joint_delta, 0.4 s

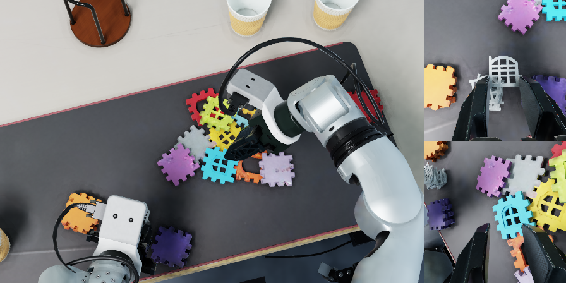R joints -80 -47 71 41 60 53 62, 331 -86 64, -2 68 -74, 66 -55 -52, 28. L joints -26 32 -16 -39 -106 76 78, 247 74 66, 63 -26 -73, -42 -91 -4, 27. Camera 58 1 929, 32 -6 -95, -19 -98 0

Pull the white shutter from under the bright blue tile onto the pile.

R453460561597424440682542 L553561567465525498385495
